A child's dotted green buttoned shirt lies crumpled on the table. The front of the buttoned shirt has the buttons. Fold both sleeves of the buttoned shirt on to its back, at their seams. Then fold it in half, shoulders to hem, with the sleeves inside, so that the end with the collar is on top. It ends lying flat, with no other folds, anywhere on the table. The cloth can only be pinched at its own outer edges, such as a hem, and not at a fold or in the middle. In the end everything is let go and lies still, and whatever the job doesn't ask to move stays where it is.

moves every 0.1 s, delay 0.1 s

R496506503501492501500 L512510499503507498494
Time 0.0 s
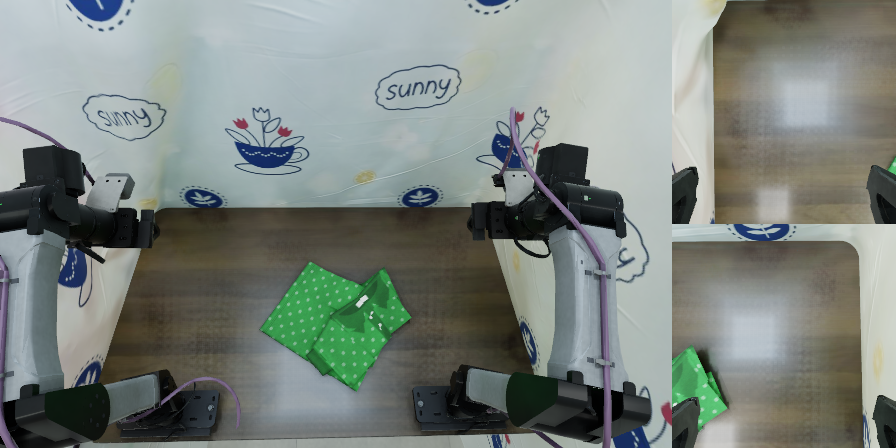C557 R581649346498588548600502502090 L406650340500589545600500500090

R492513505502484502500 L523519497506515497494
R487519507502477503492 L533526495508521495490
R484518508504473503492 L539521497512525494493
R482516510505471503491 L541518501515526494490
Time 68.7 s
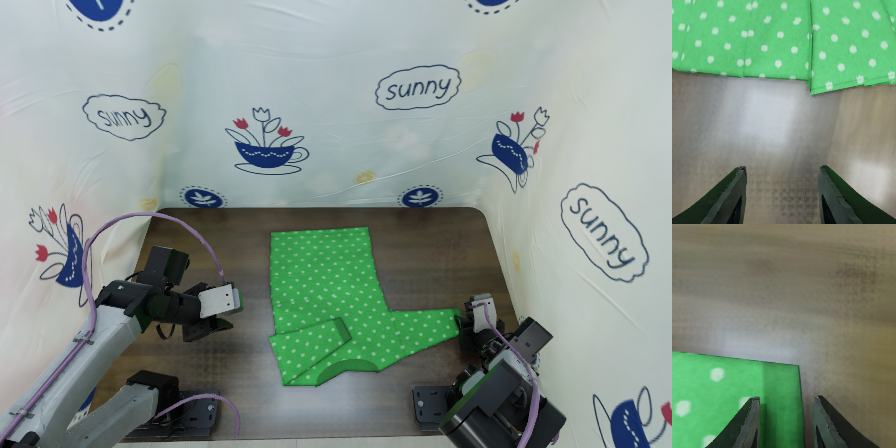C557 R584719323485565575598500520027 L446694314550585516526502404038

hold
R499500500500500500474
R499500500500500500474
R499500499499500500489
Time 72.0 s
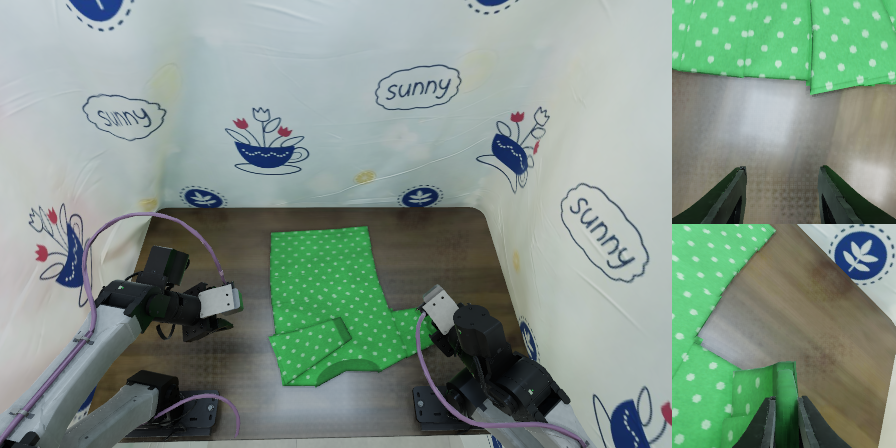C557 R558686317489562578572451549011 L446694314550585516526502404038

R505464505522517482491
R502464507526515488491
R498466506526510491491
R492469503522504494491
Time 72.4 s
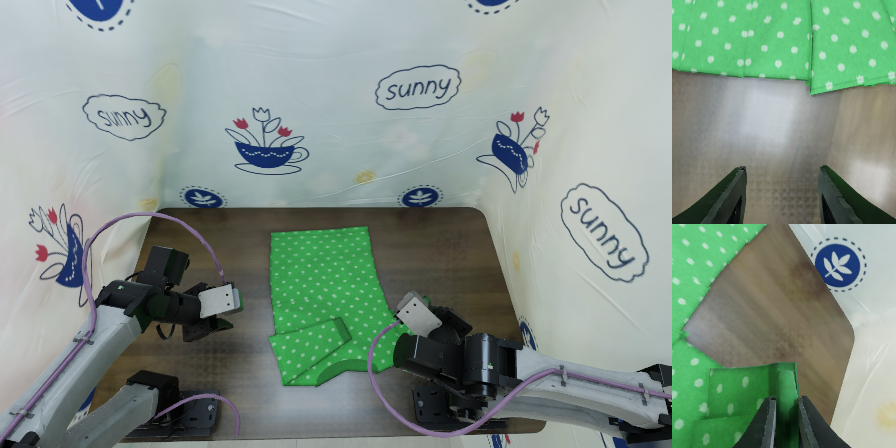C557 R553680315505555583558431543011 L446694314550585516526502404038

R482474502520500493491
R478477501519498493491
R476478500518495494491
R471484499517494493491
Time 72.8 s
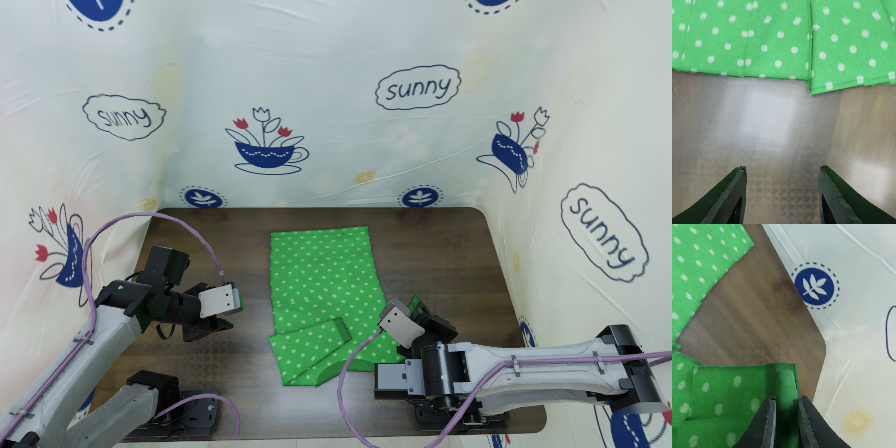C557 R543677313508544589545418536011 L446694314550585516526502404038

R468490499517494493491
R466491498516494494491
R463498498516494494491
R464504497515494495491
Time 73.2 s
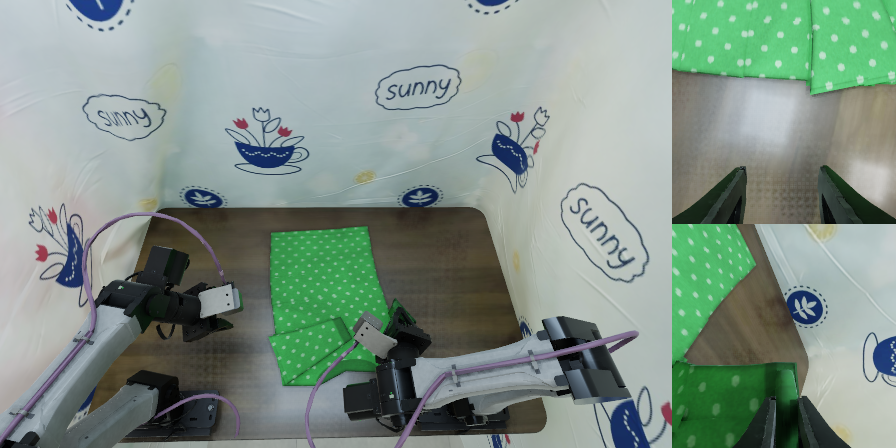C557 R534678311509537593535412532011 L446694314550585516526502404038

R462509497515494495491
R471504498512495499491
R471507498511495501491
R471511498511495502491
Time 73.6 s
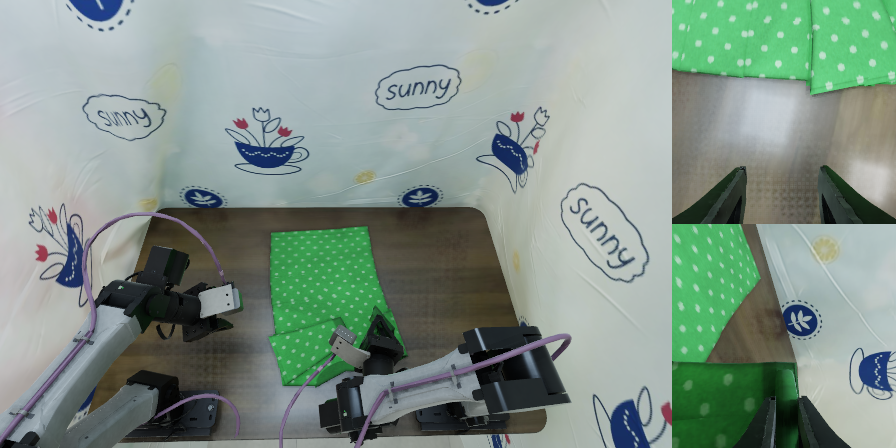C557 R525684309510530595525407526011 L446694314550585516526502404038

R466519497511495499491
R473514498510495500491
R472513498508495503491
R470513497507495504491
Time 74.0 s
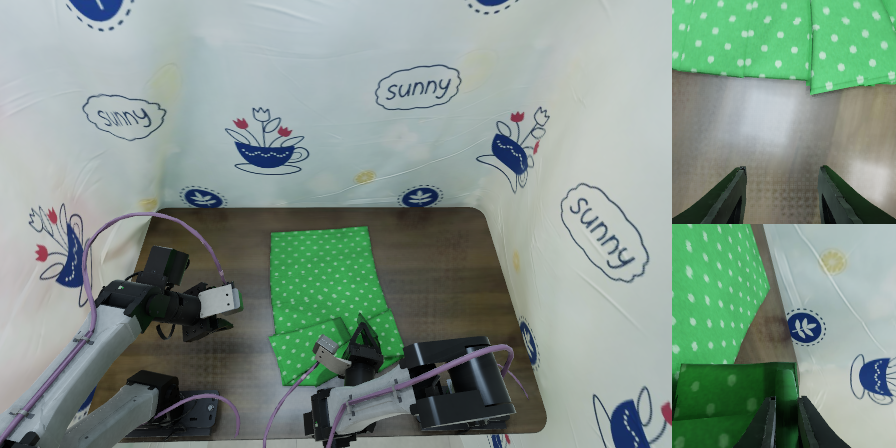C557 R517692308511525596522405523011 L446694314550585516526502404038

R467517496506494503491
R473514497506494502491
R478510498505494503491
R480507499505495503491
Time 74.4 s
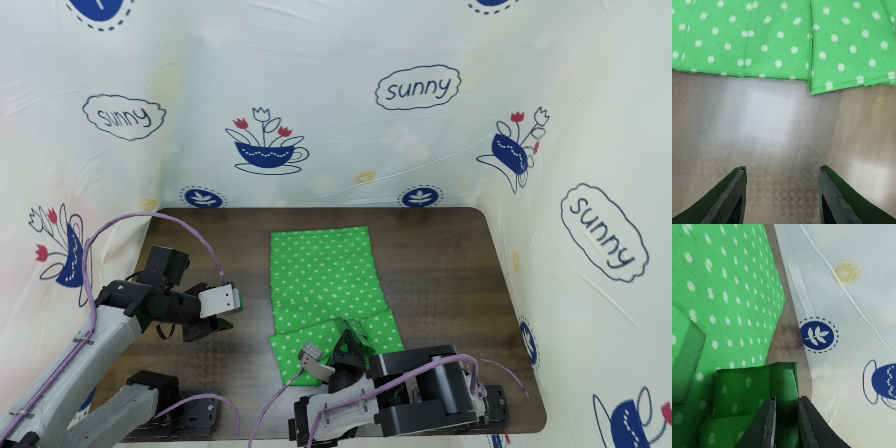C557 R509699306510526596526406523010 L446694314550585516526502404038

R481506499505495502491
R484505499505495501491
R487503499505495500491
R489502500504495500491
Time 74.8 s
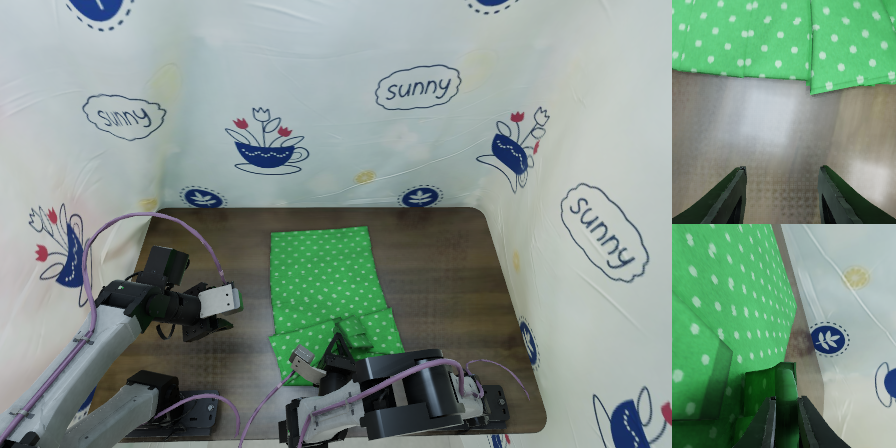C557 R505703306509527596529407523010 L446694314550585516526502404038

R489502500504495499491
R490502500504495499491
R490502500504496499491
R493501500505496498491
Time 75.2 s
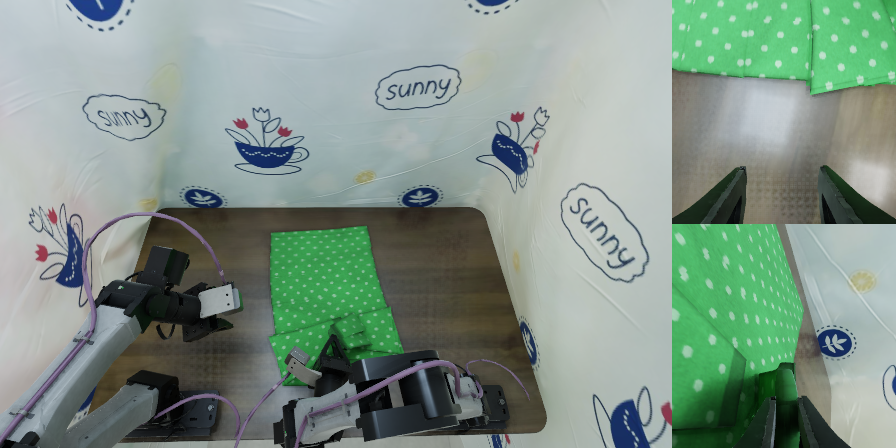C557 R502704305507528596531408524010 L446694314550585516526502404038

R495499500505496498491
R498498501505496497491
R498497501505496498491
R498497501505496497491
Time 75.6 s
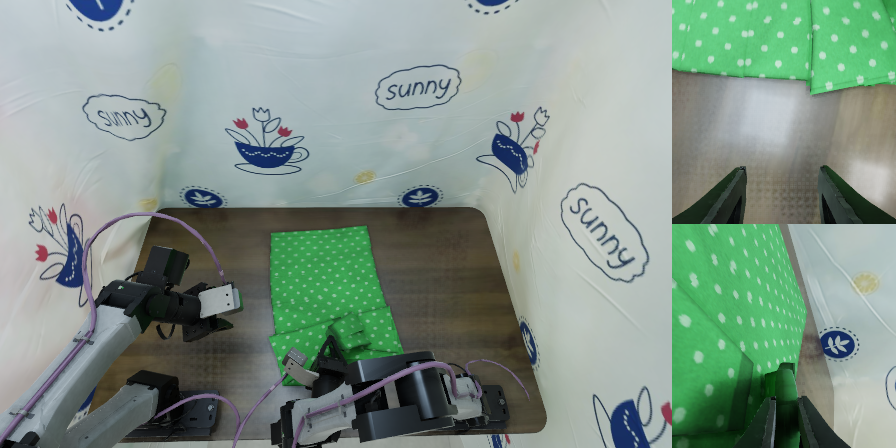C557 R501705305507528596532408524010 L446694314550585516526502404038

R499496501505496497491
R499496501505497497491
R499495501504497498491
R500496502504498498491
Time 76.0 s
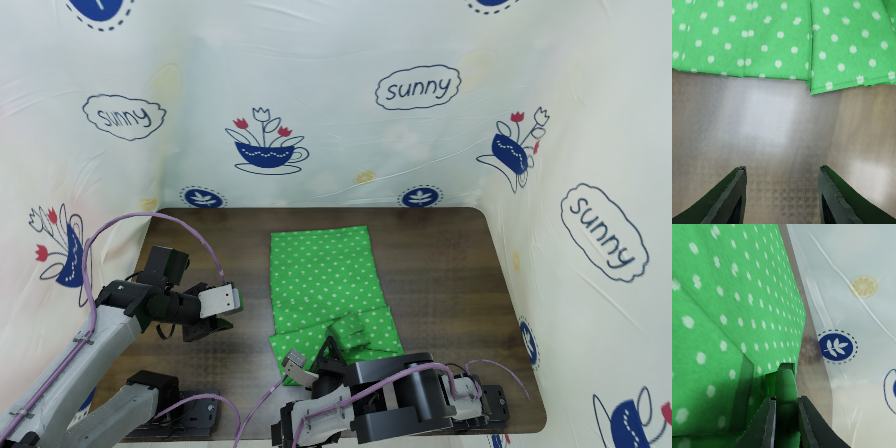C557 R501705305506526596530408524010 L446694314550585516526502404038

R500496501
R501497501
hold
hold
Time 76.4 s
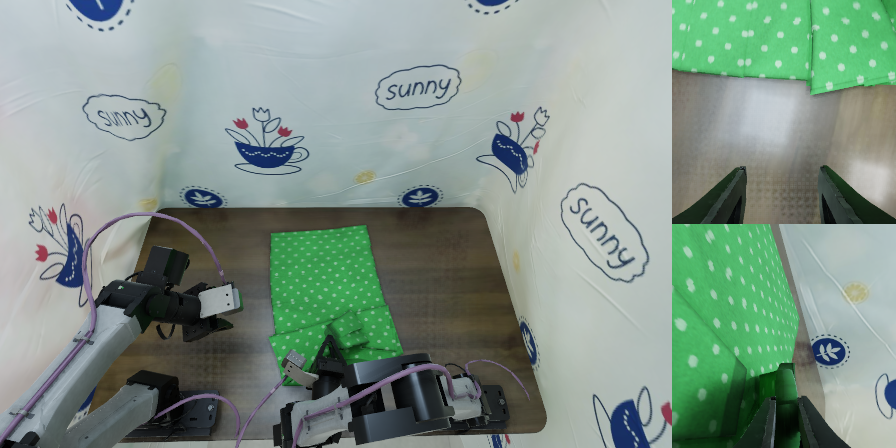C557 R500704305505523597528406521010 L446694314550585516526502404038

hold
hold
hold
R500501500499500500522
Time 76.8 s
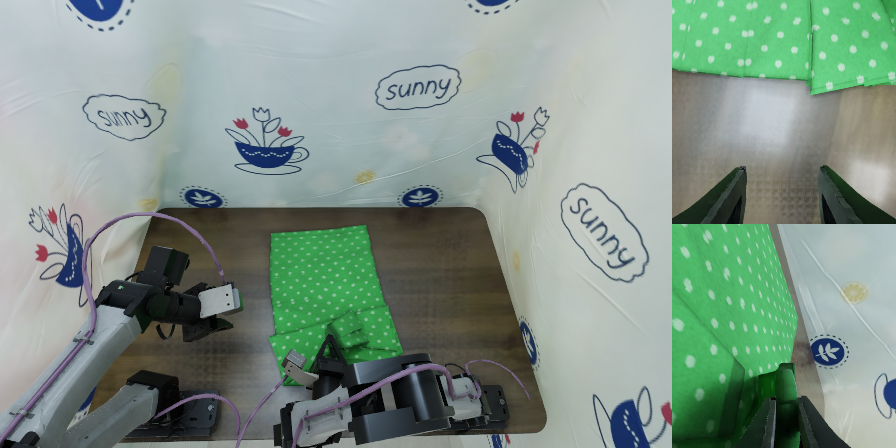C557 R500704305505523597528406521010 L446694314550585516526502404038

R500501500499500500522
R500501500499500500518
hold
hold
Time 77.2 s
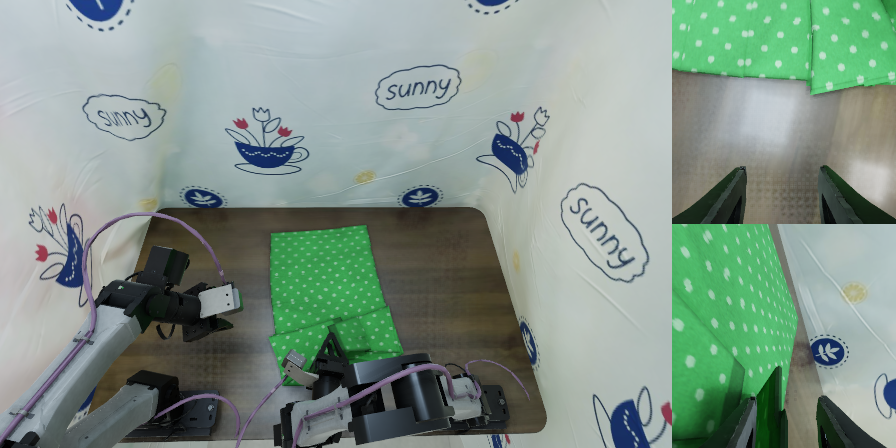C557 R500704305504523597528406521031 L446694314550585516526502404038

hold
hold
hold
R500496485
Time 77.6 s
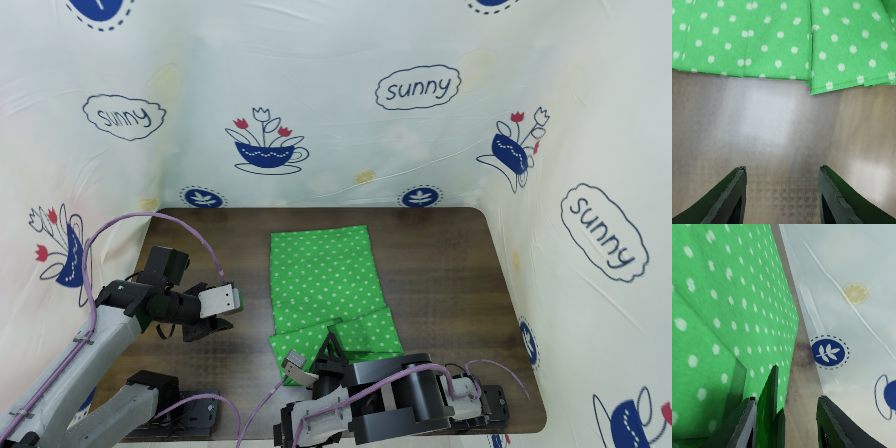C557 R500705305504523597528406521031 L446694314550585516526502404038

R500492471
R502481473493497503500
R507473485487494503500
R514466498481492504500
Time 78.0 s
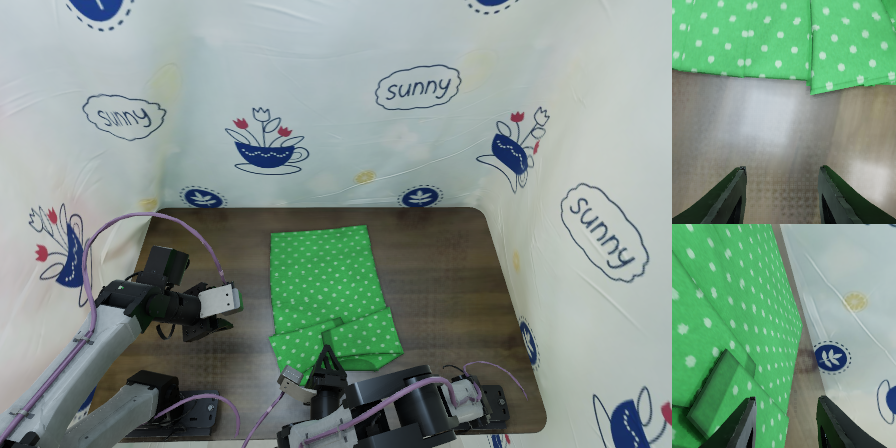C557 R499702298498525597528407525031 L446694314550585516526502404038

R510464502478490507500
R509479501477487506500
R511495500477484503500
R516507500477483502500
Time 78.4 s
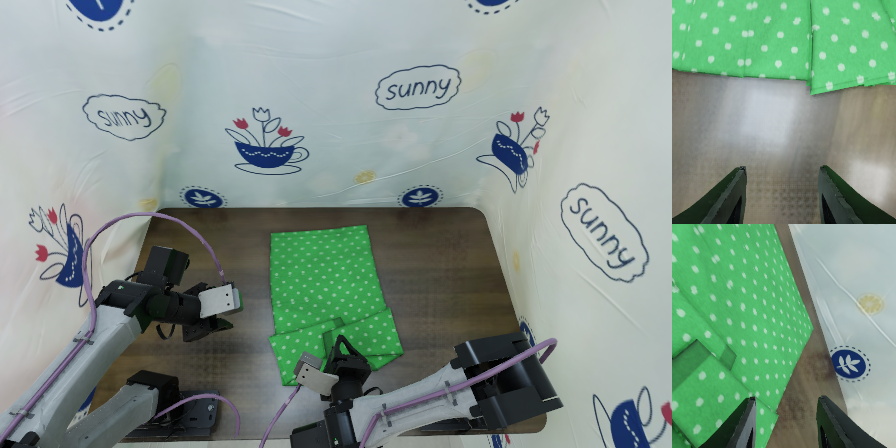C557 R507689299485545588533418547031 L446694314550585516526502404038

R516510499476482503500
R515510497476482505500
R514509496476481506500
R513508494476480507506
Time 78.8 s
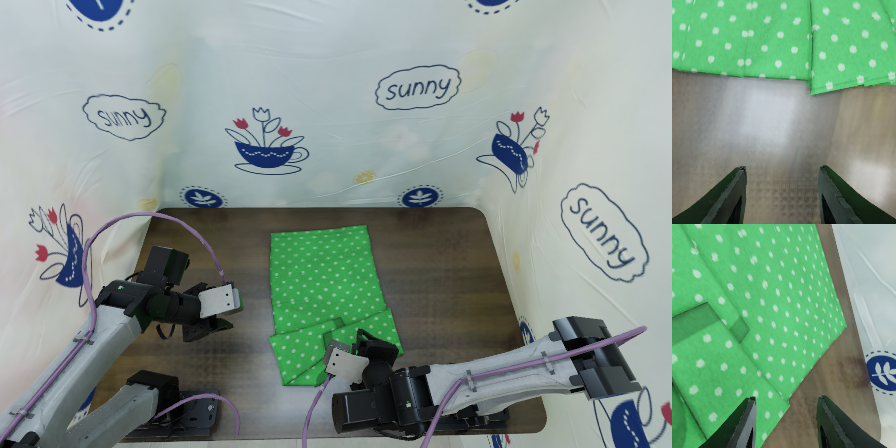C557 R517690302473560576529430565031 L446694314550585516526502404038

R514508494476479507506
R512508492476478507500 L511504490
R511508490477477507500 L522508481
R504507486482478505500 L522510479
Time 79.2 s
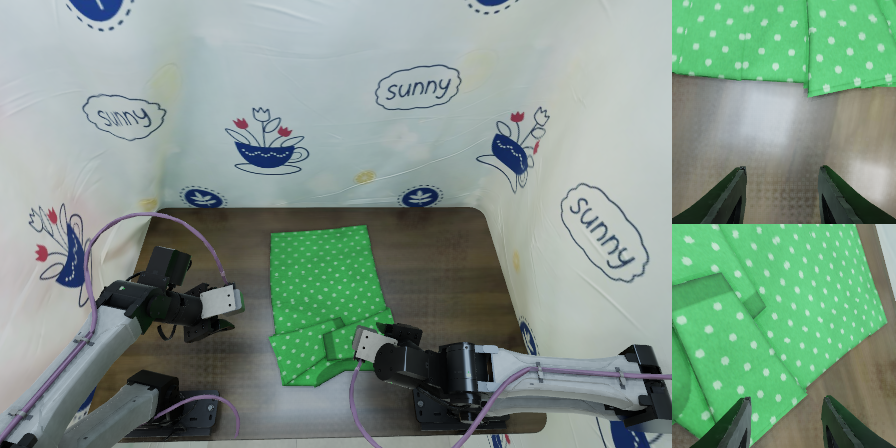C557 R526692304461571558527448581036 L449694312551585515524503403038

R502510482482476505500 L520514479499495500500
R502512480481475506500 L521515482499492501500
R501508484484479507500 L518514486499493501500
R500507482484477510500 L520513487500492500500
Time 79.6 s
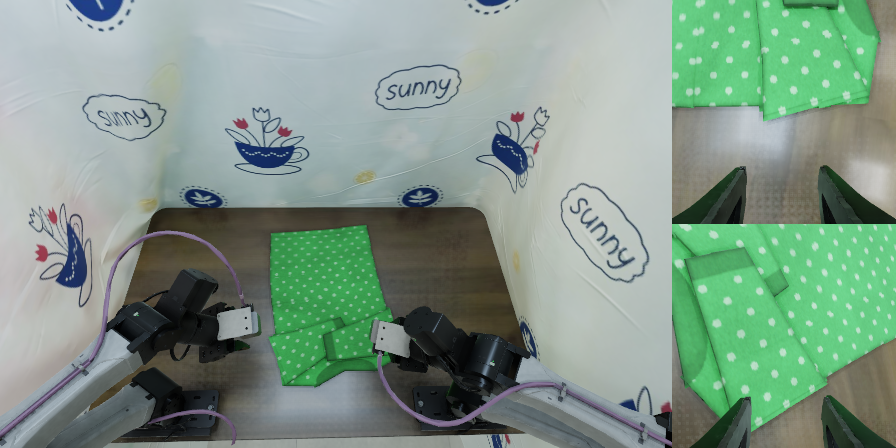C557 R533696305455579542520463591036 L458697302552585511518502402038

R497508478483474512500 L522514489501489500500
R498506482485478512500 L521513489502491500500
R497506481485476512500 L522511490502490500500
R495503481487475514500 L521510495502488499500
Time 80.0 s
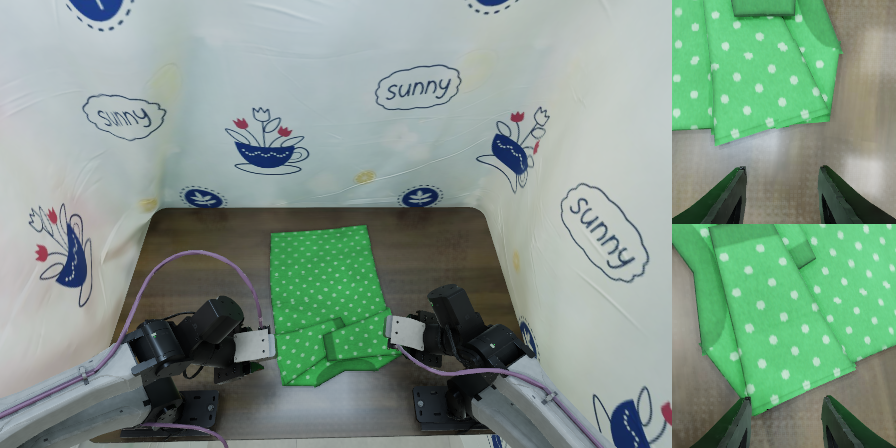C557 R539701302448583520509482598036 L466701293551585510518501402038

R497502486488479514500 L522510493502490499500
R493495489494483514500 L514509499502491499500
R491491492497484514500 L512507502503491499500
R492489496498487513500 L512507502503492498500
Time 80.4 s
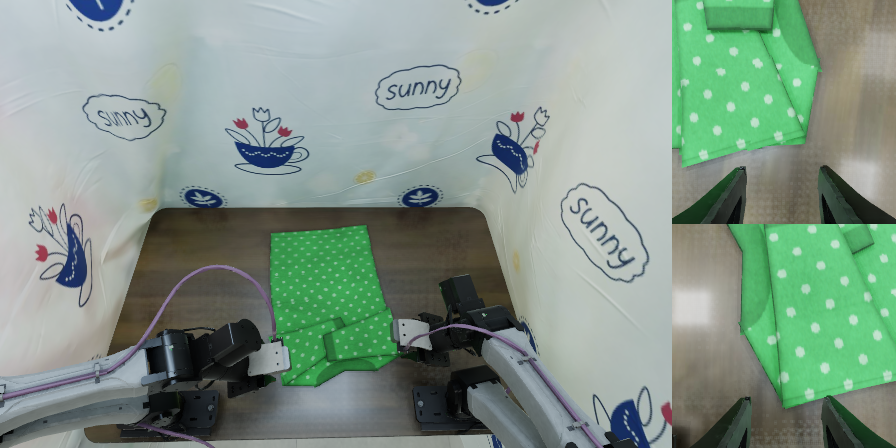C557 R541706299444583503499496600036 L471703288551586510519500402038

R495490500498491512500 L512507499503493498500
R495491501498492511500 L511507499502494499500
R494490501499493510500 L509506502503494499500
R494489502499494510500 L508505503503495499500
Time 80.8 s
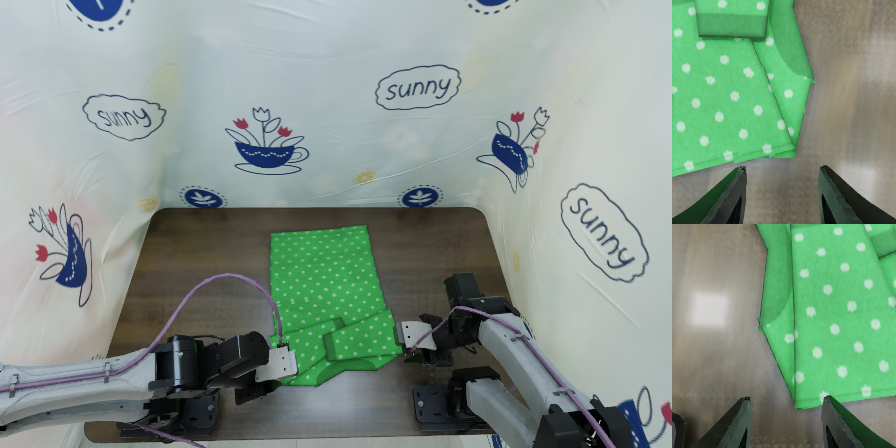C557 R543707298441581493491501600036 L474704286550586511522500402038

R494489503499496509500 L508504502503495498500
R495490503499497509500 L508503502503496498500
R495490502499497509500 L507504502503496498500
R494489503499498509500 L505503504503496499500
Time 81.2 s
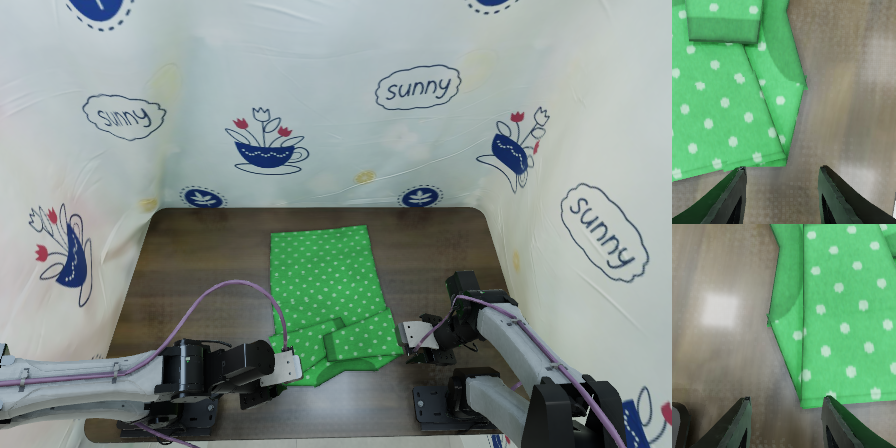C557 R544708297440579488486505599036 L477705284550586512523500403038

R493488504500499508500 L503502506503496499500
R492488504500500508500 L501502507502496499500
R492488504500501507500 L501502507502497499500
R492488503500501507500 L502501506503497499500
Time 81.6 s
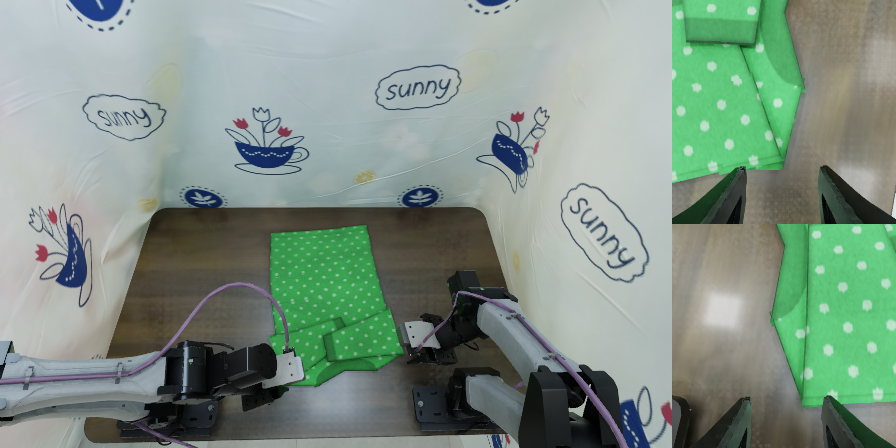C557 R544708297440579486484505599036 L477705284550586513523501403038

R492488503500501507500 L502502505503498499500
R492490503500501507500 L501502505502498499500
R494493502499501505500 L499502504
R496496500499501503500 L498502502
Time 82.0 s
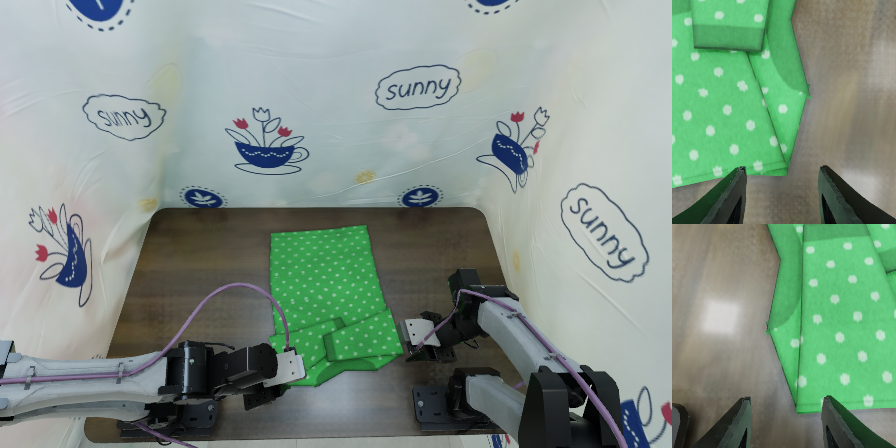C557 R543706298436576487484504599036 L478705285551585515525502403038

R498498500 L499502501
L499501500
hold
hold
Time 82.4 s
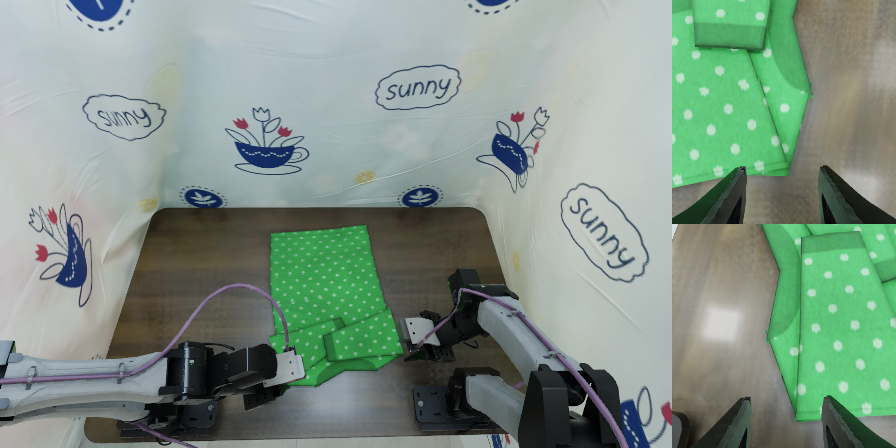C557 R542705298434574486484504599036 L478706285551585515525502403038

hold
hold
hold
hold
hold
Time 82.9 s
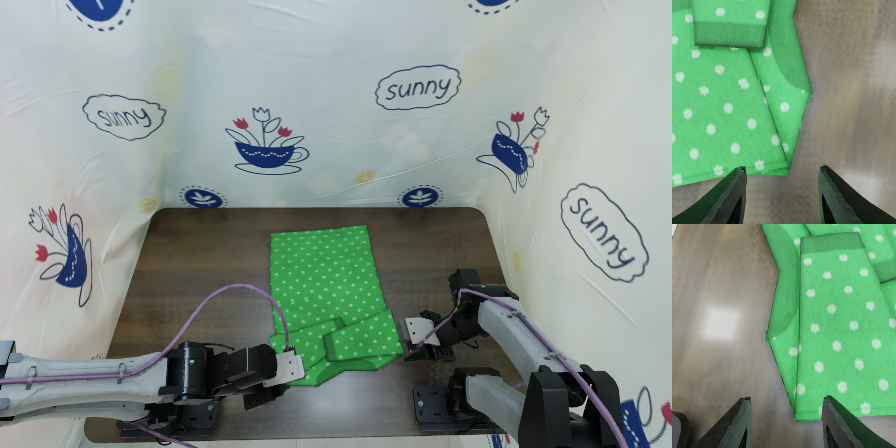C557 R542705298434574487484504599036 L478706285551585515525502403038

R496507501503502501500 L505505502504499495500
R490514502506503502500 L511511504507499490500
R487521501508504504500 L514516506509498487500
R486523503509504504500 L519512507510498485500
R490515507507504504500 L520502507508498487500
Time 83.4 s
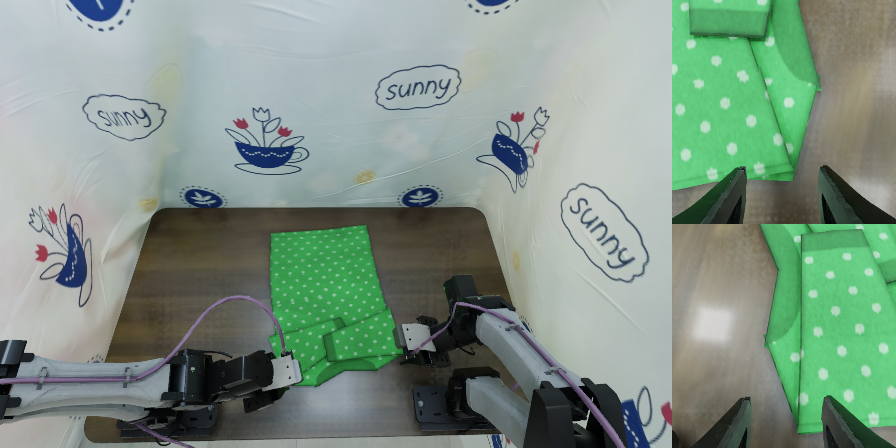C557 R540709297434574491486500599036 L477712286554582520526506404038

R492513510508503504500 L520499506508498488500
R494513510507502503500 L518498505507498490500
R494516505506501503500 L513504504507499493500
R495511504505500502500 L509502504505499495500
